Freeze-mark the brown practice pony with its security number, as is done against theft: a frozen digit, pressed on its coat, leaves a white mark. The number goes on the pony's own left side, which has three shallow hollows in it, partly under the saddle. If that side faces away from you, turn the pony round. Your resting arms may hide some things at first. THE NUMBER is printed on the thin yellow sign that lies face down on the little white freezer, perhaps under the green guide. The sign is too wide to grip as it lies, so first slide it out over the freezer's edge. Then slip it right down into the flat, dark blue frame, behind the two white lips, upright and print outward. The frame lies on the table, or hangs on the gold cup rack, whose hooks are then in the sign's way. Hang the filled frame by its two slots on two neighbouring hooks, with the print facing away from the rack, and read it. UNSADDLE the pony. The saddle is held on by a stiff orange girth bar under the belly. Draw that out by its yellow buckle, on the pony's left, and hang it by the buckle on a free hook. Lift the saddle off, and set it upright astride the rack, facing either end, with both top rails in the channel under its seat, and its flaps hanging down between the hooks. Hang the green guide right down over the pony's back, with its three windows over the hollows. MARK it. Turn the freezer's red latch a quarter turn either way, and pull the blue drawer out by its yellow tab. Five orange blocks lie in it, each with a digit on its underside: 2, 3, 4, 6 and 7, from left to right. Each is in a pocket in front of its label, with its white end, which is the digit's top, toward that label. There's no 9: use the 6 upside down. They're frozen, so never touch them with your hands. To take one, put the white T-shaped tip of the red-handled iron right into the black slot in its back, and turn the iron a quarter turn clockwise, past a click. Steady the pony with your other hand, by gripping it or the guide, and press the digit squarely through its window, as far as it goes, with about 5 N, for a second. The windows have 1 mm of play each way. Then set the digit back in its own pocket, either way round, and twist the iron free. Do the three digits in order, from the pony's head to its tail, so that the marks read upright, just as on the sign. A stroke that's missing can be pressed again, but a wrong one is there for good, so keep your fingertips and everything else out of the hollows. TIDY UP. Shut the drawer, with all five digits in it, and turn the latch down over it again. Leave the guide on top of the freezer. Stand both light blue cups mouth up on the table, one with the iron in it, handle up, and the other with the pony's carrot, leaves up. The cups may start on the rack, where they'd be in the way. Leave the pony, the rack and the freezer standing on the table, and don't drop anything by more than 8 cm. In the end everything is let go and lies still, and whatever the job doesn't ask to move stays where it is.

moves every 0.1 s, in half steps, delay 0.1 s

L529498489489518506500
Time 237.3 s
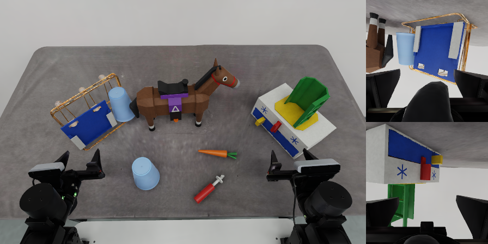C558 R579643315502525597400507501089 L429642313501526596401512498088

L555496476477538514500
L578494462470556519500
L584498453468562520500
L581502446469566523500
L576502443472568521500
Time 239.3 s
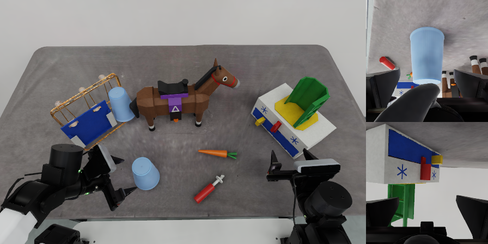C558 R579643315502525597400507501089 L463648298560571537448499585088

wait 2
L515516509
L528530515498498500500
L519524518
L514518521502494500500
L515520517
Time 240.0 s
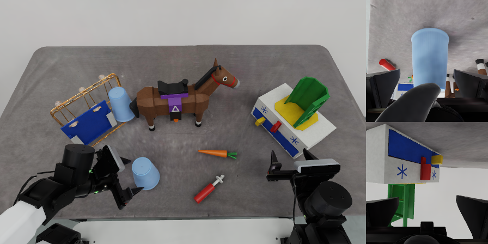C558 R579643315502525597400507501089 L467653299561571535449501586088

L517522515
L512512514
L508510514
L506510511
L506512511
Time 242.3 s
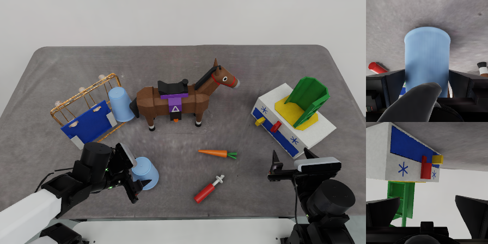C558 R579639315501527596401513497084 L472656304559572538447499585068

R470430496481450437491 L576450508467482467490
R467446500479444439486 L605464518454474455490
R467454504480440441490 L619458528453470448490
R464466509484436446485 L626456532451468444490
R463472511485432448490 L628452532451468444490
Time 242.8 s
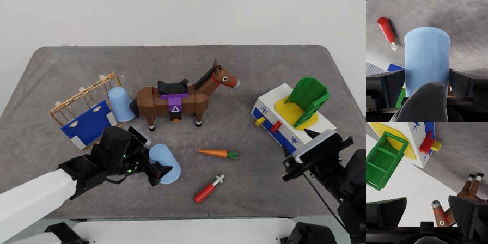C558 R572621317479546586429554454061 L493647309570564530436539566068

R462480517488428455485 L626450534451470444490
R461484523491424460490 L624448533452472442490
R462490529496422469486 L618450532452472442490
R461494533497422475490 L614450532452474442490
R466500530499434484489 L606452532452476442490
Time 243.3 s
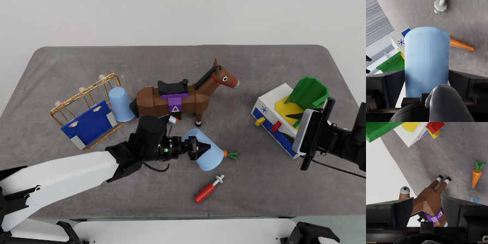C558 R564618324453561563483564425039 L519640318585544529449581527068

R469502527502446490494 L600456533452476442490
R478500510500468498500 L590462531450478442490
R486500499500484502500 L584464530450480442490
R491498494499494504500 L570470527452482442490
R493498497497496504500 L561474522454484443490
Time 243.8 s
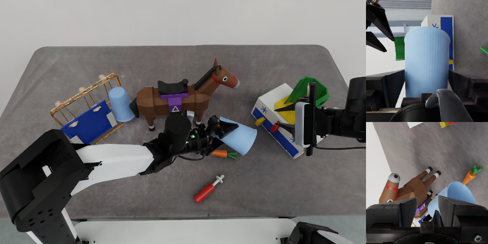C558 R561618328444564553503565425033 L539635326592519534486598485068

R493498497497498506500 L544480516462490452490
R493498497497498506500 L532482512469494460490
R494500497 L517484505484498477490
R496502497 L509490498494500489490
L505492493
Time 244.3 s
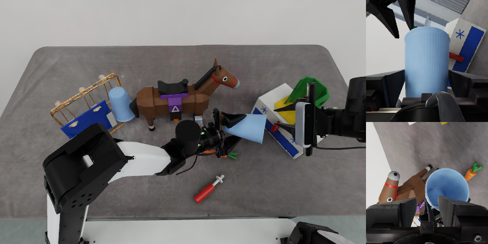C558 R560618327442563552503565424033 L545634329592504539511593465068

L505494493
L505496493
L505496493
L503498494
L503500496
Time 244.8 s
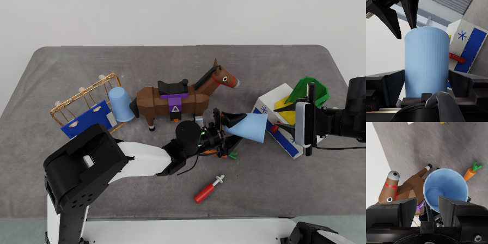C558 R560618327442563551503565424033 L545633329592503539512593465068

hold
hold
hold
hold
R492510509
R485518515500498502500
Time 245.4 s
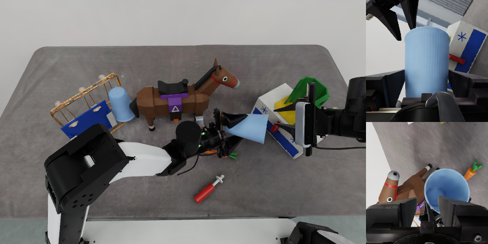C558 R559618327441563551503565424033 L545633329592503538512593465068

R484522519
R493514515
R495510513
R495512513502500498500
R495514513
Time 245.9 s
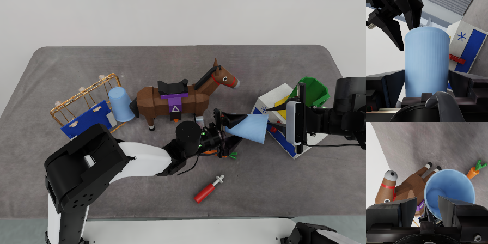C558 R556621330439562550503565424033 L545633329592503538512593465068

R496512511
R496512511
R496512511
R500510510
R503504507
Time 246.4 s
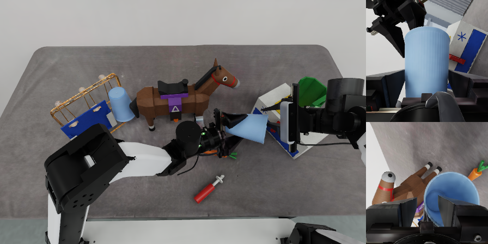C558 R554624332439561550503565424033 L545633329592503538512593465068

R503504505
R504504503500502500467
R504502503500502500467
R504502503500500498481
hold
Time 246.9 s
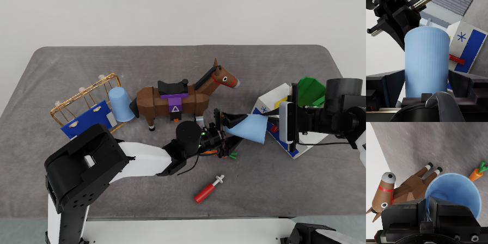C558 R554624332439561550503565424005 L546633329592503538512593465069

hold
hold
hold
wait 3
L500498500500500500521
L500498500500500500521
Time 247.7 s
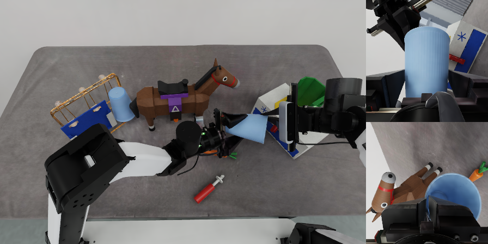C558 R554624332439561550504565424004 L545633329592503538512593465070

L500498500500500500518
R496494501
R496492501
R496494501
R496494501
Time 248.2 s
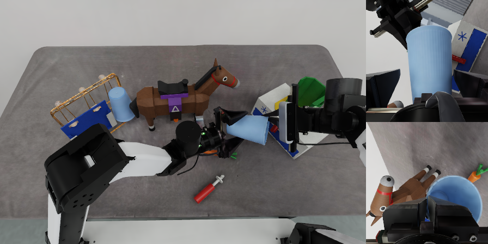C558 R555625332440563550504564423003 L545633329592502538512593466088

R496496501 L468504486
R498498500 L436504472
R539512477484514489498 L424498470
R579526456466528477498 L432494473
R616542432450536462498 L463494493518490514500
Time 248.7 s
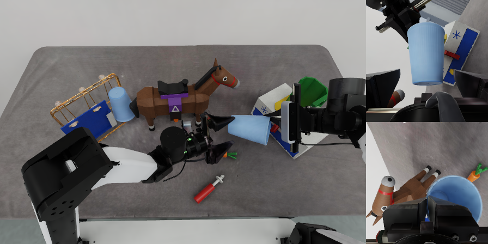C558 R558625331444566550501561421003 L535634324592504538511593464088

R627550420441536454498 L487492514533480531500
R634548415438532452498 L497498528546472547500
R638544416436530449498 L496508530549470556500
R643536423438526450498 L493514527547472562500
R645530432438524450498 L489514524547474566500
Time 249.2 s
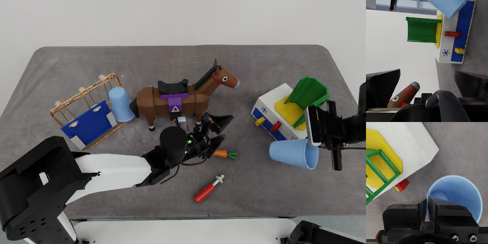C558 R592635315488597521488520403003 L532631327581516556484599494088

R649524444444522453498 L485512524546476568500
R653520455448520454498 L481512523546476570500
R652520469453522457498 L479510523544478571500
R653520478459524458498 L479506523541480573500
R647524485469526460498 L479504523541482573500
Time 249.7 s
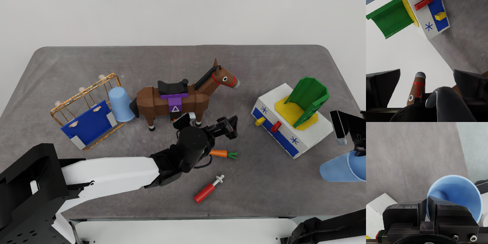C558 R624642308519597486472492404003 L530631331561529574442580517088

R642524490475526461498 L479504523539482574500
R616522491482524468498 L479504525537482576500
R593520491487520473498 L479498525537480576500
R550510491493510484498 L476494528534478578500
R522502492493504493498 L478492530532478577500
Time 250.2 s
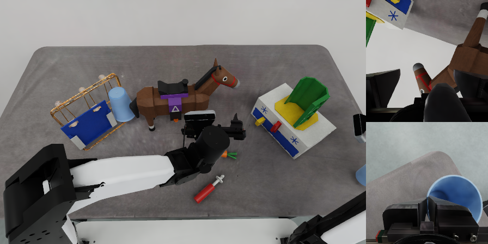C558 R653648307537588469450490414003 L528629336530530591406525523088

R503496493494500497498 L475488534528474577500
R502498490492500499498 L477488536526472576500
R500500490492498499498 L475488538523470573500
R500500490492498499498 L472488540519468571500
R500502492494498501498 L473488538514468557500
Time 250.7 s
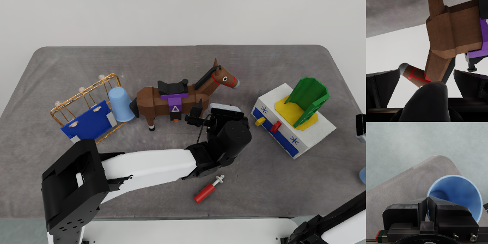C558 R654647307538587469450491414003 L525626344501520598404473506088

R500502492 L473490534510470547500
R499502496 L482498519505482527500
L489502506502492513500
L496502501
L496504501
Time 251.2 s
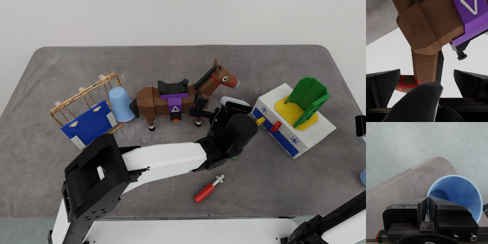C558 R653648307538587467450489414003 L522624349484512598414450492088

L496504499
L496504499
L496504499
L498504500
hold
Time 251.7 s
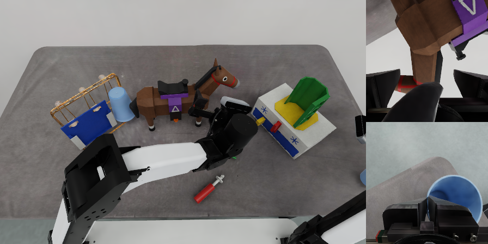C558 R653648306538587467450489414003 L522624349483512598414449491088

hold
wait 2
R500510498
R502516498500498502498
R502518500
R502510502502500502498
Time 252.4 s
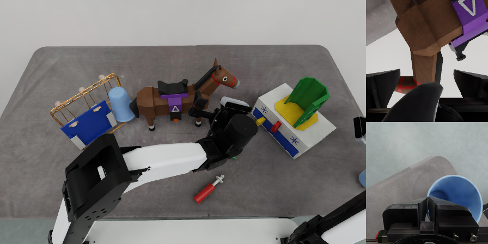C558 R653649306537587466451488414003 L522624349482512598414449491088

R501512504
R501514504
R501516504
R499516504
R499510504
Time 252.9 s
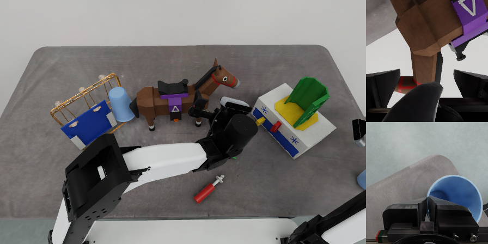C558 R654653306537587466451487414003 L522624349482512598414449491088

R499504504
R499502504
hold
hold
hold
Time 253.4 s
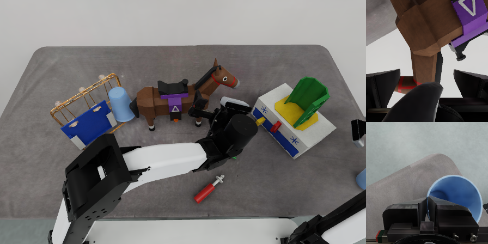C558 R654653306536587467451487414003 L522624349482512598414449491088

hold
hold
R500500500500500500530
R500500500500498500530
R500500500500498500522
R500500500500500500505
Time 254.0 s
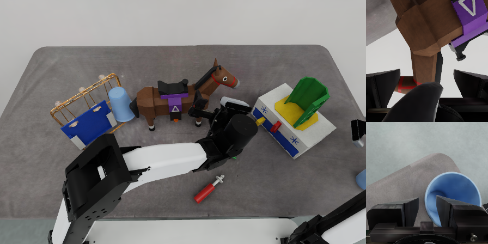C558 R654653306536587467451487414031 L522624349482512598414449491088

hold
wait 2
R492480509 L496502520
R485464514 L494504533
R486466512 L496502532
R487472506 L501498527
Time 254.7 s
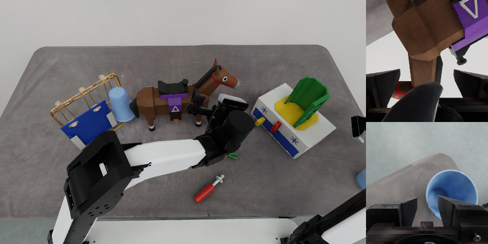C558 R652650308537587467452487413032 L520625353481512597414449489088

R491474506 L503498525
R490476508 L501500529
R493484505 L502500521
R496492501 L505498515
L505498515
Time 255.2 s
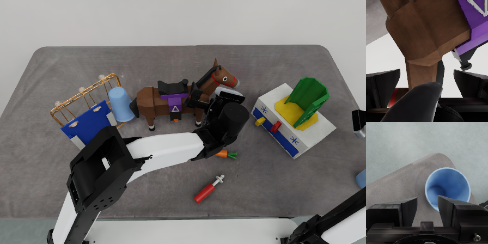C558 R650645309537587467452487413032 L519626358481512597414449490088

L503498517
L503500517
L503498517
L504498511
L505498505
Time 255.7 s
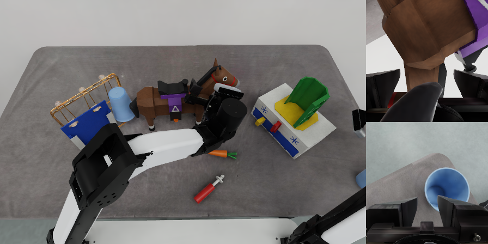C558 R650644309537587467451487414032 L519626361481512597414449490088

L506498501
L506496501500502500460
L506496501500502500460
L506498501500502500460
L502498500500502500460
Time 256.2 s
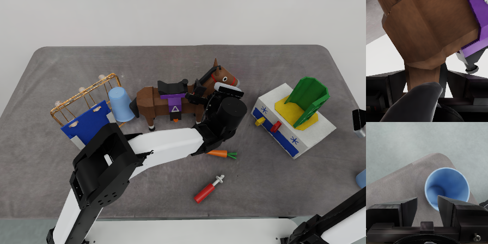C558 R650644309536587467451487414032 L519626362482512598414449490063

L502498500500502500460
L502498500500502500460
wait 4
L500486500
L500472500
L505462497
L507452493
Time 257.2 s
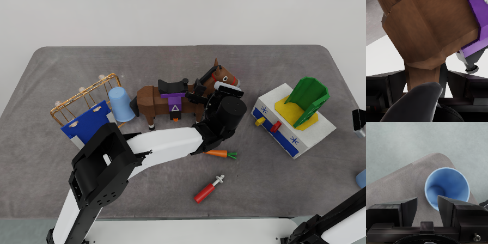C558 R650644309536587467451487414032 L520626362484514598415448494063

L531454475504514499490
L552460459506528499490
L552468449506544499490
L540470449506550499490
L516464456507550497490
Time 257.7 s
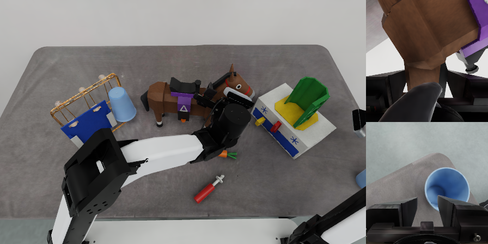C558 R650644309536587467451487414032 L530625354508516598416448515063

L505458460509550496490
L497458463509550494490
L494456464512552492490
L490454468512552490490
L490454468512554490490
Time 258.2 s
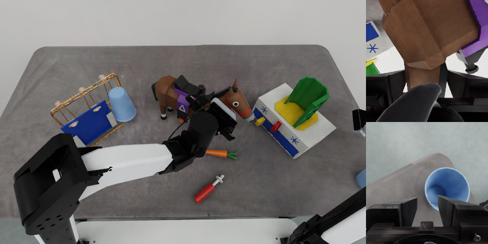C558 R650644309536587467451487414032 L529626343552519583432450553063

L486454467512556490490
L484454466512558490490
L482454468510558488490
L482456468510560488490
L479458470510562488490
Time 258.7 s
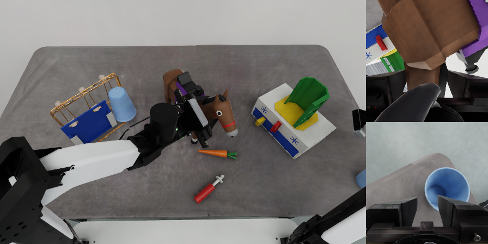C558 R650644309536587467451487414032 L521625337582518555459451577063

L477460469510562490490
L475462471510562492490
L475464473508560491490
L482472476510550492490
L487480481512540492490
